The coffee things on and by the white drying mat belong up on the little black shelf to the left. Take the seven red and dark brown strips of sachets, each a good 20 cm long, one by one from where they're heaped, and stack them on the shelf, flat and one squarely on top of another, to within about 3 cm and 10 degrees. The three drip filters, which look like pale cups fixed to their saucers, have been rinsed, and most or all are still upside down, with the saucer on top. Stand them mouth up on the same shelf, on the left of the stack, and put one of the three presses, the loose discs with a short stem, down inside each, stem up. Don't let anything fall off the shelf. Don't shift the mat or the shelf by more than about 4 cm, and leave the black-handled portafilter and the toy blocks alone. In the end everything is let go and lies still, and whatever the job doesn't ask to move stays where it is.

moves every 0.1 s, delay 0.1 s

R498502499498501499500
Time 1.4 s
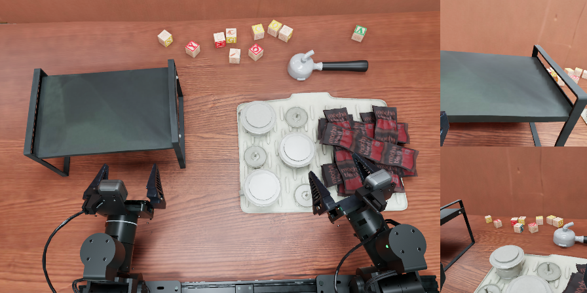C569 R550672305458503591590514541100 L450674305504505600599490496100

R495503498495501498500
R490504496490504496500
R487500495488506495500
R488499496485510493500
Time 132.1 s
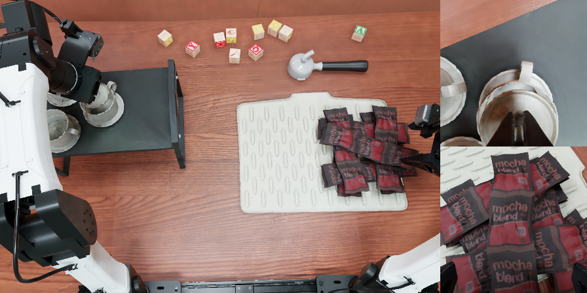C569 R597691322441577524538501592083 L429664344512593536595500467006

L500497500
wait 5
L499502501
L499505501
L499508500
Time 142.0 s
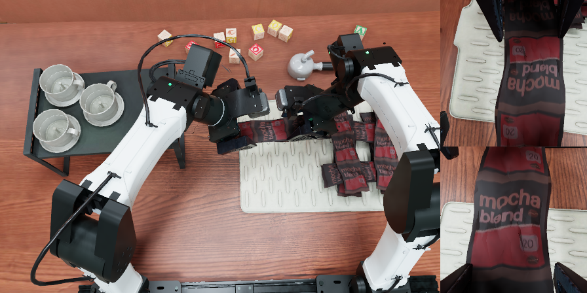C569 R532688330439579489488505599056 L511681331564576511513504401100

R497487507505500503490 L506515496495500502500
R497489505504500502490 L506515497495500502500
R498491502502500502490 L504513498496500501500
R499493502 L502508499
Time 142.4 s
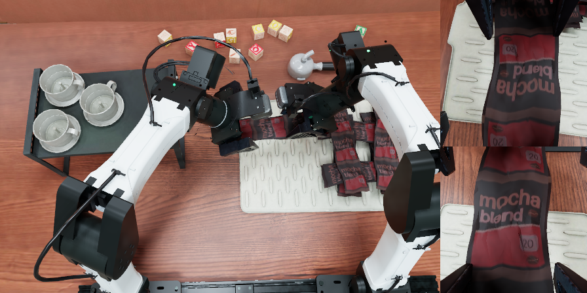C569 R531686332438578491488503599056 L512684330563577508513500401100

R499495501 L501503500
R500496500 L501500500
R500497500
R500497500
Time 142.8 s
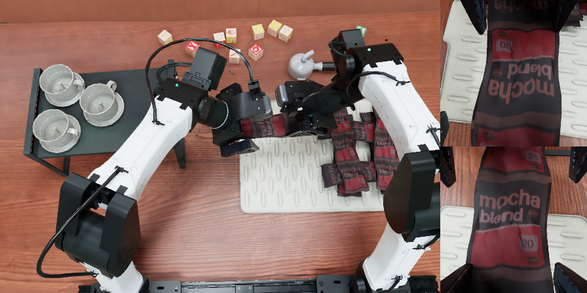C569 R531685332437577491488502599056 L512685330563577508513499401100

R501497500
R501498500
R500498500
R500498500
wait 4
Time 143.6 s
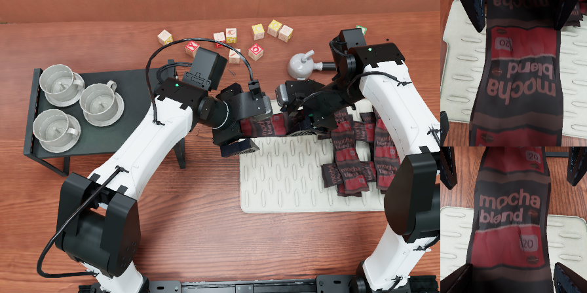C569 R531685332437577492488501599056 L512685330563577508513499401100

L500500500500500500460
L500500500500500500460
L500500500500500500460
L500500499499501500460
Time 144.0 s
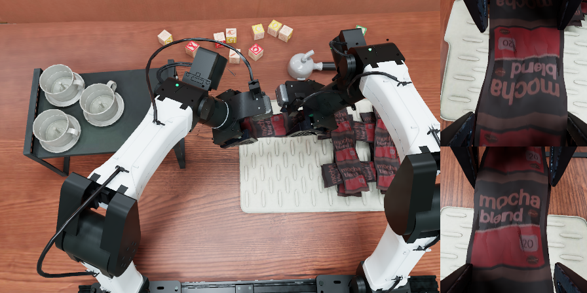C569 R531685332437577491488502599056 L512685330563578509513500401057

L500499498499501500460
L500499498499501500460
L500499498499501500460
R500500500500500500523
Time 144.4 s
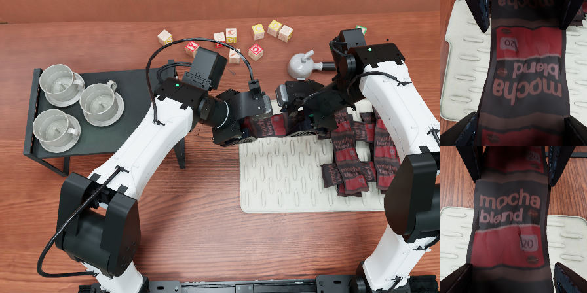C569 R531685332437577491488502599056 L512685330563578509513500401056

R500501500500500500523
R501501500500500500518
R501502500 L502494503503500498490
R502502500 L502492503503500498490
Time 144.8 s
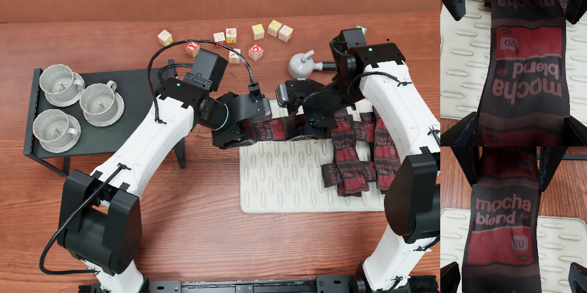C569 R531684332437577492488501599078 L512687329561579505513497401056

R502502500 L502493503503500498490
R505495500 L502493502
R507488501 L501494502
R513477501501502499500 L499492501501498499490
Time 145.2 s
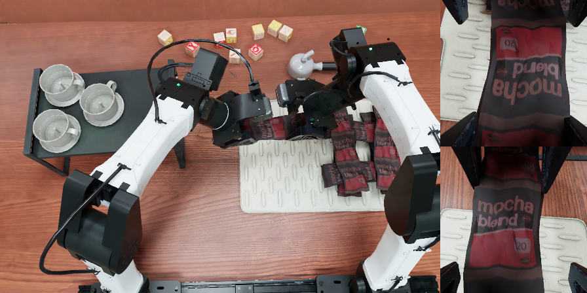C569 R531682331437577491488502599078 L512686329562578506513498401056

R520470502501505499500 L498490501501496499490
R521471501502505499500 L497489501501495499490
R523472500503510499500 L492480502501488500490
R524476496502515499500 L487475502501482500490
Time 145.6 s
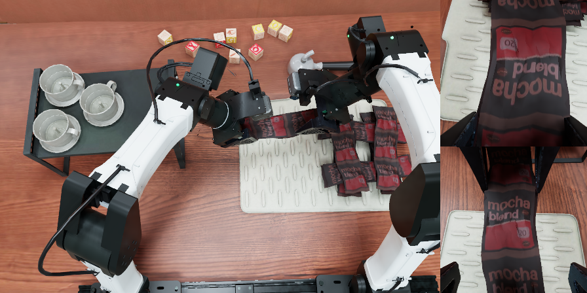C569 R536673332436577496494500600078 L512684330563577509515499401056

R528485491499520499500 L481472502500476501490
R531497487496524499500 L476474502498473502490
R532511486494526499500 L473479504497471503490
R534518486492527499500 L471483505497469504490
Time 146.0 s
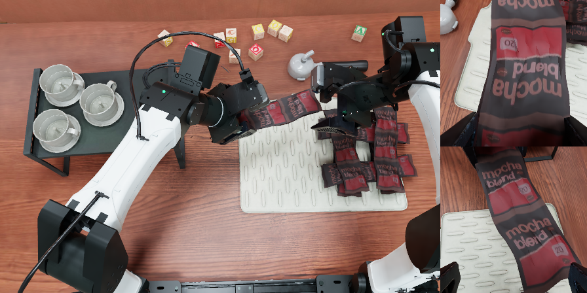C569 R545666330436576515516494598078 L509672330561575523535501406056

R535521484491528499500 L469487506496468504490
R535523485492528500500 L467488507497468504490
R535524484492528500500 L465490506497468504490
R535526484492528500500 L463492506497468504490
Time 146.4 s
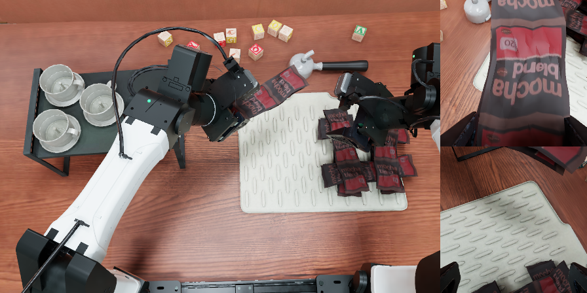C569 R556670326442575532543495590078 L503665331553576538558501418056

R535527484492528500500 L460495506497468503490
R536529484492528500500 L458498506497468503490
R536530484493528500500 L454502507497467504490
R536530484493528501500 L451504508497467504490
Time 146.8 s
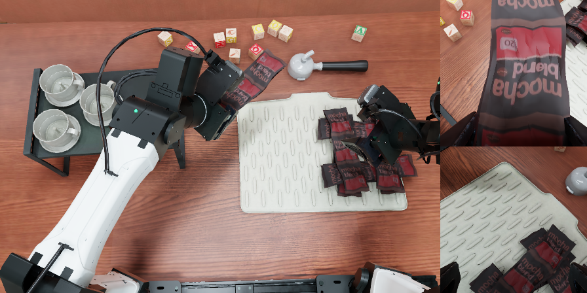C569 R567675323453575547567496574078 L495661332542576549576499435056

R536530483492528501500 L450507507498467504490
R536531483492528501500 L449509507498467504490
R536532483493528501500 L450510507499467504490
R537532483493529501500 L450510507499468504490
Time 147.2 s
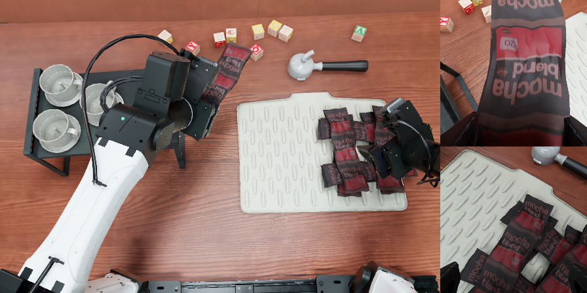C569 R578680319467575558585497553078 L485662333528578556590499456056

R537531482493529502500 L450511507500468504490
R535531482493528502500 L451510507501468504490
R525526485493521502500 L460508505501475504490
R521527487493518502500 L463508504501476504490
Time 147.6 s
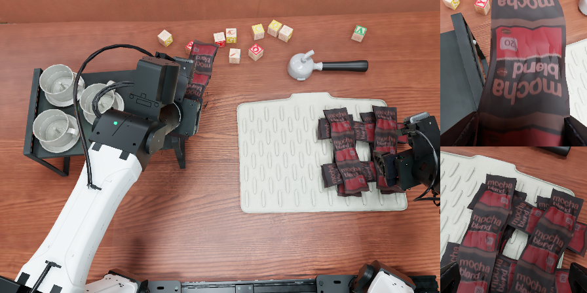C569 R588686316482575564596498529078 L475665334514579560598499478056

R520527490494516501500 L465508504501478504490
R519528489494516501500 L464509503501478504490
R515525489494513501500 L468507503501481504490
R510524491494510501500 L471506502501484504490
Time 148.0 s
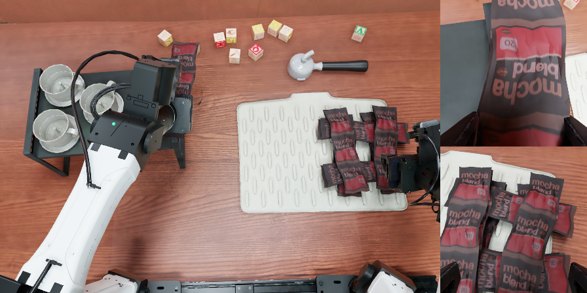C569 R592690315490575565599499516078 L470667335506579561600499492056

R507523494495507501500 L474505501501486504490
R505523495495505501500 L476505501501487505490
R504524494494505501500 L477505501501487505490
R504526494494504501500 L477505501501488505490
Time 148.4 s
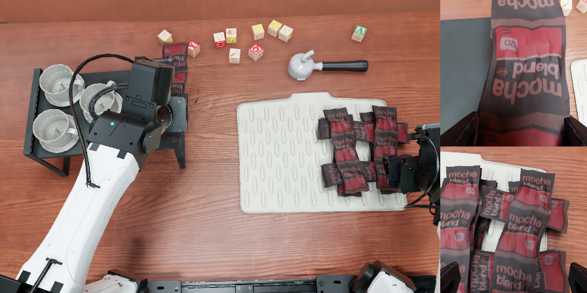C569 R594691316493574567599498513078 L468667336503579561600499498056

R503527494493504501500 L477506501501488505490
R502526494493504501500 L477507500501489505490
R502522493493504501500 L478506500501490505490
R501520493493503501500 L480504500501490505490
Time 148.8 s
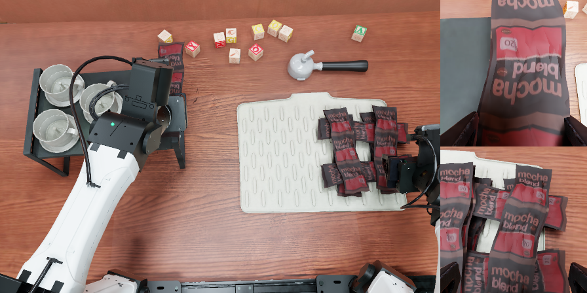C569 R595694316494574567599499510078 L467668336501579561600499501056

R501518493494502501500 L481502500501491505490
R500518493494502501500 L481502500501491505490
R500517493494502501500 L484502500501493504490
R500517493494502501500 L488501500501495503490
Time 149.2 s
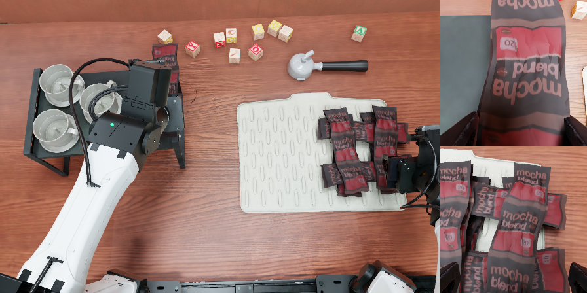C569 R595695315495575566600499509078 L464669336495579561600501506056

R500514495495501501500 L493499500501497502490
R500508497 L497498500
R500504498
hold
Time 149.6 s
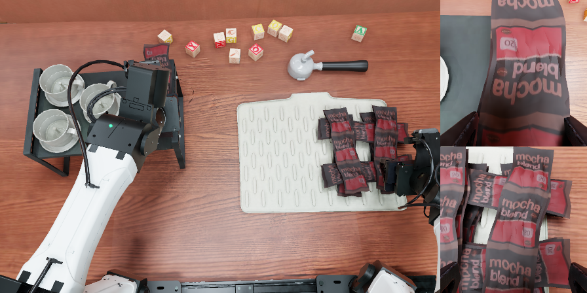C569 R595698314495578563600500508078 L462669336492578562600503509056

hold
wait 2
R500504502500502500500 L496502499
R499507504500505500500 L490505499
R499516506500510500500 L481510498
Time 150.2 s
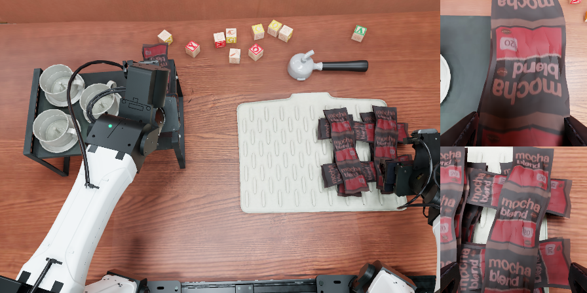C569 R595699315496577563600499508078 L460669336491578562599503511056

R500522507499513501500 L477514497498503500490
R501519503498512502500 L485512497497504500490
R503518502497510502500 L494516498498505499490
R504515504499508501500 L500518499499506499490
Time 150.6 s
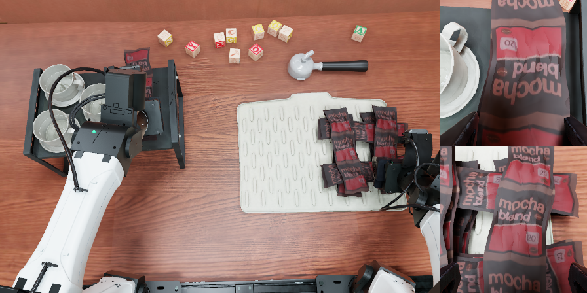C569 R594705317501577564600499499078 L452672335489578562599504514056

R503516504499506500500 L500521497498505499490
R502514502498504501500 L500517498497505499490
R502510502499503500500 L503513499498505499490
R502506502 L504511500499504499490
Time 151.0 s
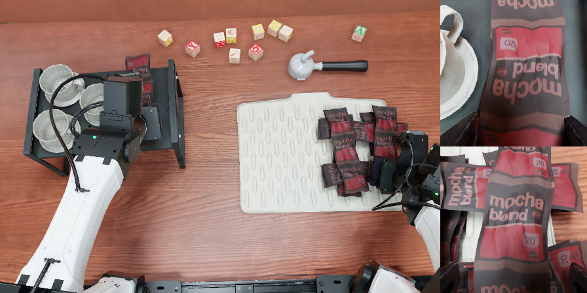C569 R594710319504578563600500495078 L450677335490578561599503512056

R501505502 L505513499499504499490
R501506501 L505513499499504499490
R501506502 L505513499498504499490
R501505501 L505511499498504499490
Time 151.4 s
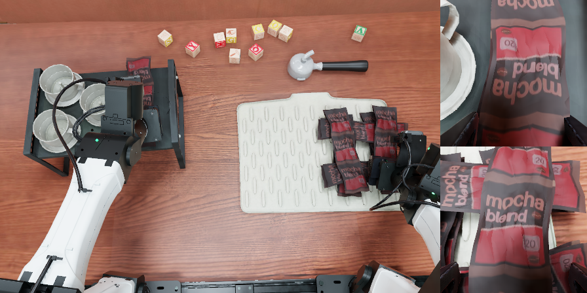C569 R594712319504578563600499494078 L451680335490578561599504512056

R501503501 L504509500499503499490
R501501501 L504507500499503499490
L504506499498503499490
L505505500498503499490
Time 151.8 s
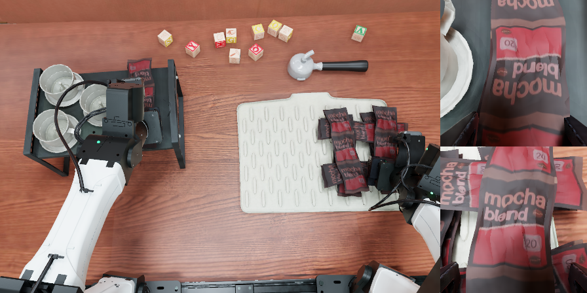C569 R594713319504578563600499494078 L451681335490578562599503512056

L505505500498503499490
L505505500498504499490
L504505500498503499490
L503504500
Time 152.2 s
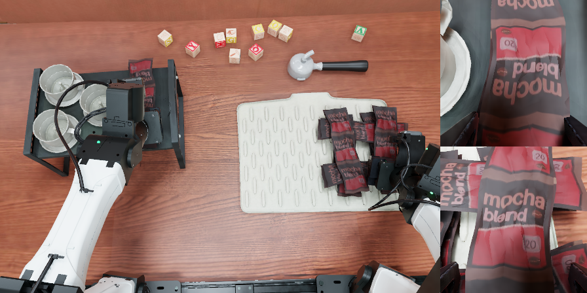C569 R595713319505578563600499494078 L451682335492578562599503510056

L501504500
L500504500
L500503500
hold
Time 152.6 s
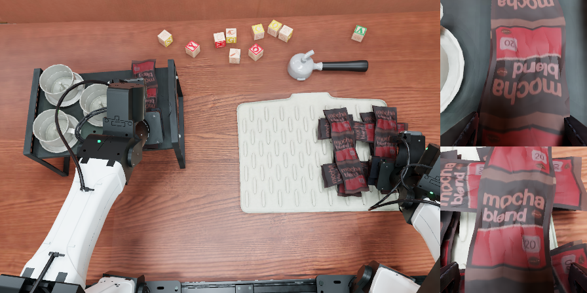C569 R595713319505578563600499493078 L452682335493579561600502509056

hold
hold
hold
R500500500500500500460 L500500500500500500519
R500500500500500500460 L500500500500500500519
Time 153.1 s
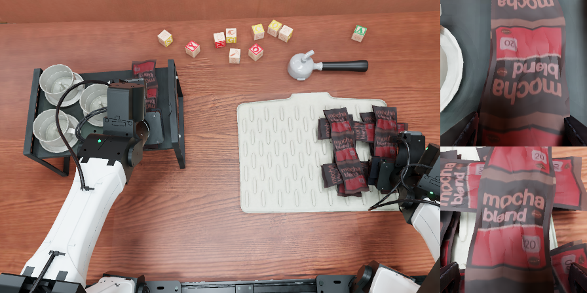C569 R595713320505578563600499493058 L452683335493579561600502509058

R500500500500500500460 L500500500500500500516
R500500500500500500460
R500500500500500500460
hold
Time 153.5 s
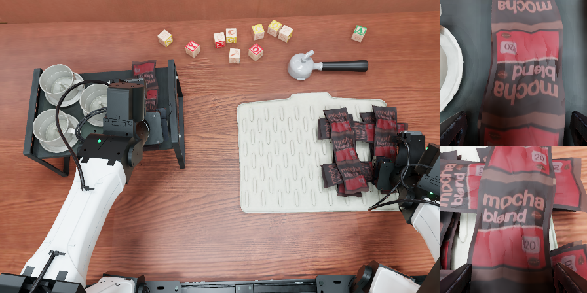C569 R595713320505578563600499493057 L452683335493579561600502509074

R502493503501500500490 L500493501502500500500
R503487506503500499490 L501485502504500500500
R504472508504500498490 L502470500505500500500
R504458510506499498490 L502454498507501499500
R500452513507495497490 L508448498508504499500
R497449517509490497490 L513453498508508499500
R488454518508482497490 L521469498505515499500
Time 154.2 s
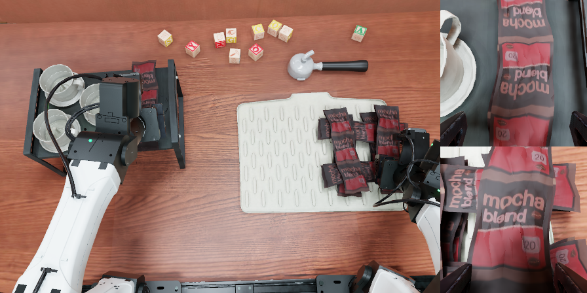C569 R594705319503579561600500495057 L452672333493577563600502508074

R480458518508476498490 L529480497502521500500
R476460518508472498490 L536485497502525500527
R473460518508470498490 L539486498502527499527
R472462518508468499490 L539488497502528499512
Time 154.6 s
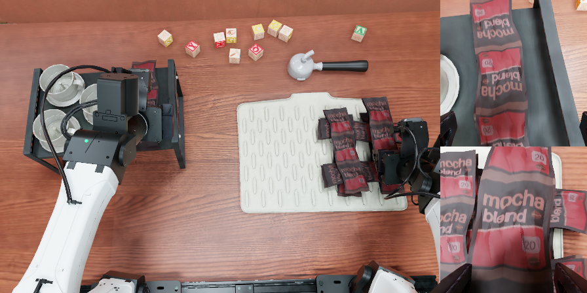C569 R588698320490580559599500516057 L459669333506577563599502488100

R471466517508468499490 L540489497502529499500
R470470517508468500490 L541492497501530499500
R468471516508468500490 L541494497501530499500
R468473516508468501490 L540495497501530499500
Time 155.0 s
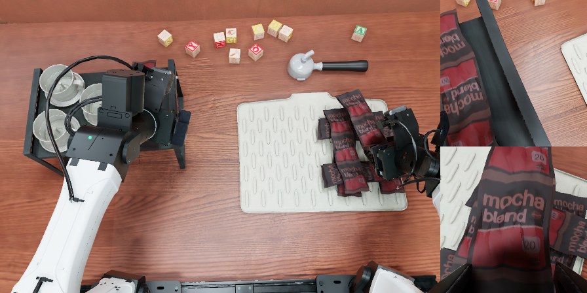C569 R580693323473580553590501544057 L469668332522578559593502463100

R468474515508469501490 L540495496501529499500
R468476515509469501490 L540496496501529499500
R467478515509469502490 L540497495501529499500
R467480514508469502490 L540497495502529499500
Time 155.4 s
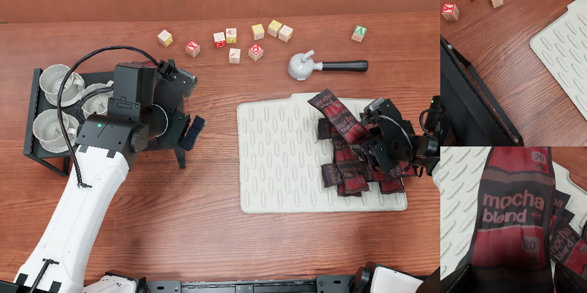C569 R570691325457581540571503570057 L480670332538579548578501437100

R466481514508470503490 L539498495502529498500
R466482514509470503490 L539498495502529498500
R466484513508470504490 L538499494501529498500
R466485513508470504490 L538500494502529498500
